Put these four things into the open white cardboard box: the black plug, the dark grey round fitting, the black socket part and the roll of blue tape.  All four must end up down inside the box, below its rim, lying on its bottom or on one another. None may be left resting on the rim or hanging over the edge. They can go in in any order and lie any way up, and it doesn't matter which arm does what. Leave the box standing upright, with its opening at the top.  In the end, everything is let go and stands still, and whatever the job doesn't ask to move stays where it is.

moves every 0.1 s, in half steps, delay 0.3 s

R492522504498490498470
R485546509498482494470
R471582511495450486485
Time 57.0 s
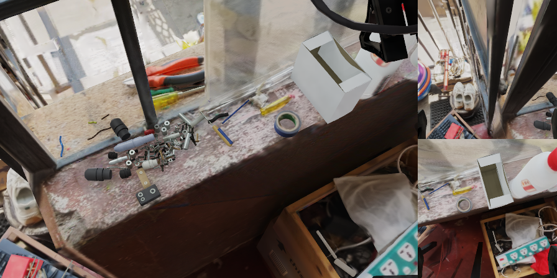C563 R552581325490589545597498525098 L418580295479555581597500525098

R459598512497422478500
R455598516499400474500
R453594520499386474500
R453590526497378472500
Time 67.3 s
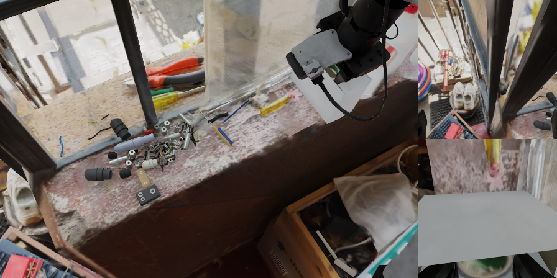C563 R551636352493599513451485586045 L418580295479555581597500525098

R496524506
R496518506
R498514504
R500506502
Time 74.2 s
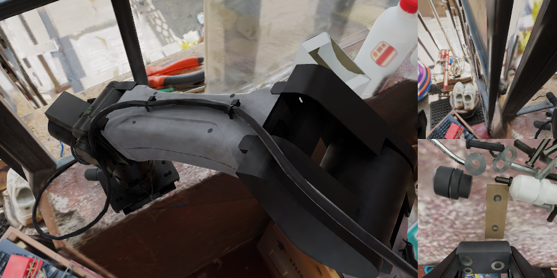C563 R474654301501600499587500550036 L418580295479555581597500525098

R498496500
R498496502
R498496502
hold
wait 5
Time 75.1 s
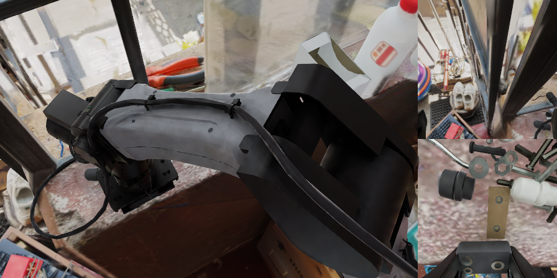C563 R474653301500600500587500550036 L418580295479555581597500525098

R500482500
R500462500
R508428504502492500500
R520402507502482500500
R561382525506454500500
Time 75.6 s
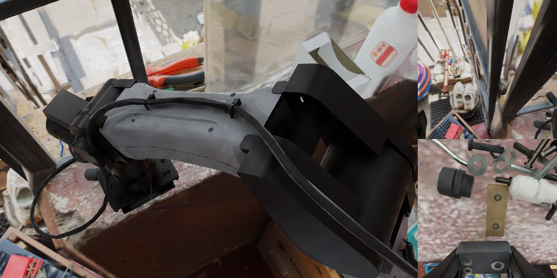C563 R474652301501600499587500550036 L418580295479555581597500525098

R598370545510428501500
R635392567512404497500
R648424574512388493500
R654464572511374487500
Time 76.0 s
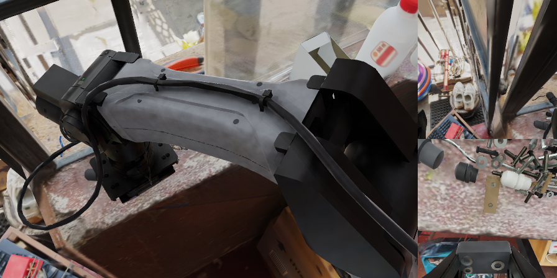C563 R478637305499600501579500561035 L418580295479555581597500525098

R649484570511364485500
R642486574513358489500
R636480577514356493500
R636474585514360497500
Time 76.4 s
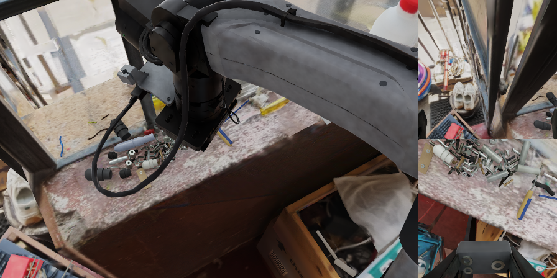C563 R499626318498600507548494588035 L418580295479555581597500525098

R637474591514366499500
R637476591510388501500
R631474597510410503500
R606492588506434502500
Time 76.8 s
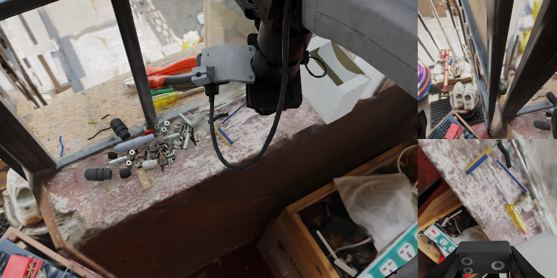C563 R523624330499599510495490599035 L418580295479555581597500525098

R583518564500452502500
R548534537494466504500
R525534521496476506500
R503520512498482506500
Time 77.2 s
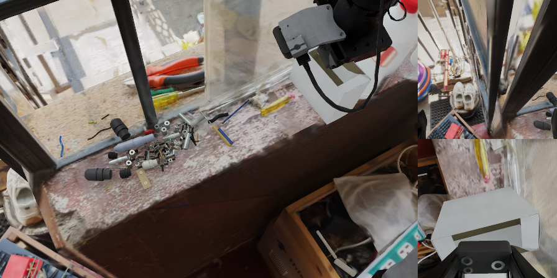C563 R547620348497599516463484592035 L418580295479555581597500525098

R496510508502488506500
R494506506502490506500
R494504506502492506500
R494504504502494506500
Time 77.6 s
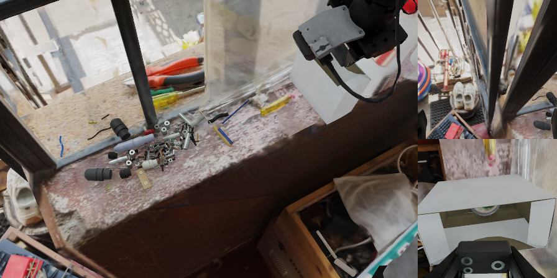C563 R552624351496599512454487588035 L418580295479555581597500525098

R494506504500496506500
R496506504500496506500
R498506502
R498504500
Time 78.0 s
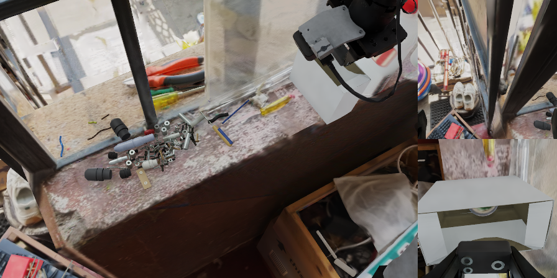C563 R552624351495599513453486587036 L418580295479555581597500525098

hold
hold
hold
hold
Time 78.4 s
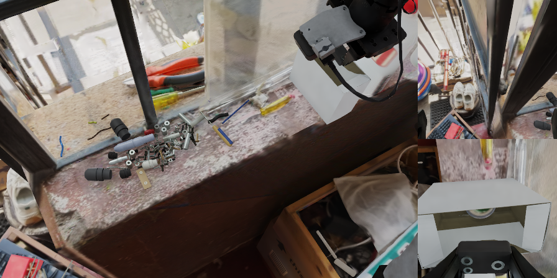C563 R552624352493599513452485586036 L418580295479555581597500525098

R498508500
R494514500500498500500
R494520500
R494526498
R494532500
R494536502
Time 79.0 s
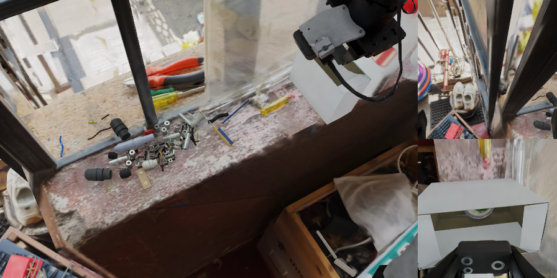C563 R551625352492599514452484586036 L418580295479555581597500525098

R494542504
R494544506
R494544506
R494544506
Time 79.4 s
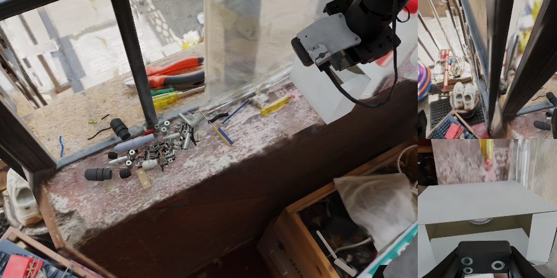C563 R551630352492599513452485586036 L418580295479555581597500525098

R492540506
R492536506
R492524504
R492516502
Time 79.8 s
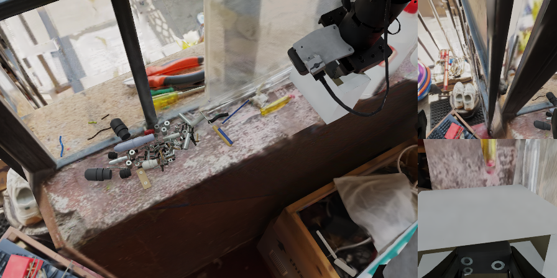C563 R551635353492599513452485586036 L418580295479555581597500525098

R492508500502498500514
R492508496500500500509
R492508494
R492506494
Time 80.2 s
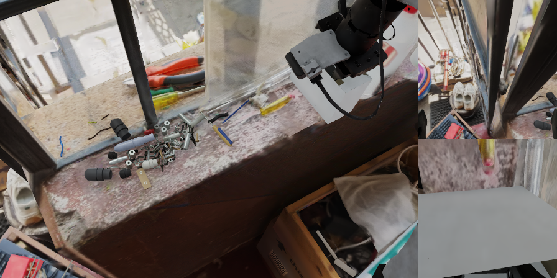C563 R551638354492599514452484586038 L418580295479555581597500525098

R494502496
R496502496
hold
hold
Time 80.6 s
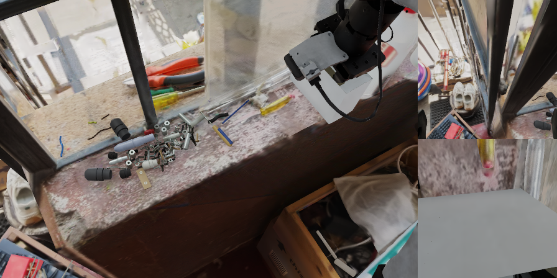C563 R551639354492599514451484586045 L418580295479555581597500525098

hold
hold
hold
R502480496
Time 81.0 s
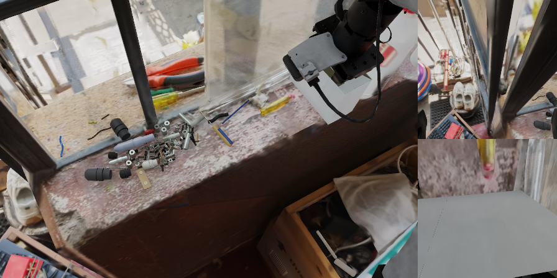C563 R550639354492599514451484586045 L418580295479556581597500525098

R502462494
R505440490
R507420490
R506410494504498500495
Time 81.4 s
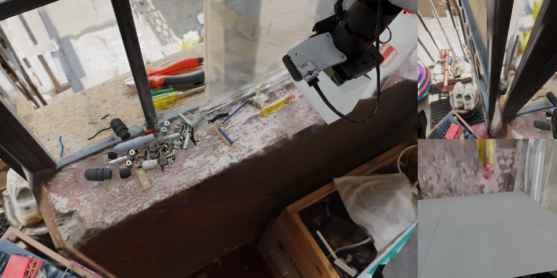C563 R550639353492599513452485586045 L418580295479556581597500525098

R506410492506498500495
R491410476
R476406461
R435422439
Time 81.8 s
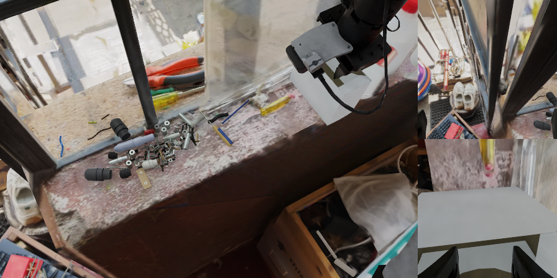C563 R550632352492599513452485586042 L418580295479556581597500525098

R400438425502502500500
R379472410496510508500
R375500405491520514500
R378518412487530521500
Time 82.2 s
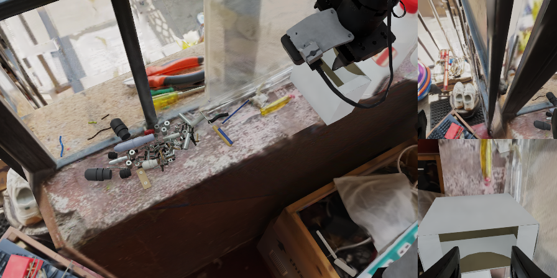C563 R543621347491599514450484585041 L418580295479556581597500525098

R370520419486536529500
R362516427488540539500
R355514432490544544500
R347514442490546548500
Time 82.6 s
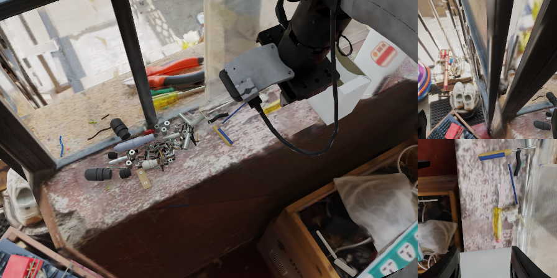C563 R519624327486599505454489588041 L418580295479556581597500525098

R338514452487546551500
R327516471489546554500
R321518485489546554500
R318522504489542550500
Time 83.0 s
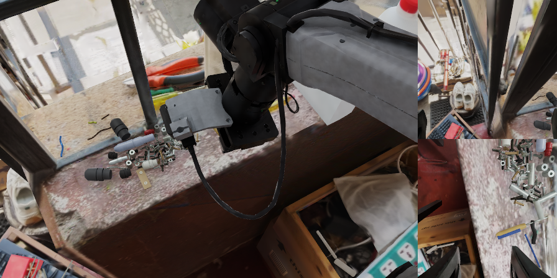C563 R501630314474596501469491594041 L418580295479556581597500525098

R317528516488538543500
R338524526492530536500
R352510530498524532500
R380488534504516530500
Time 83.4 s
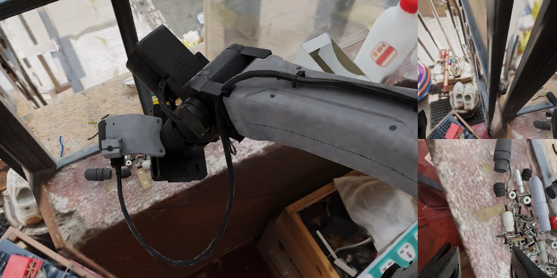C563 R476637307457590500487494599041 L418580295479556581597500525098

R406484533507512524500
R440480531507508518500
R458478530507506514500
R469476526507504512500
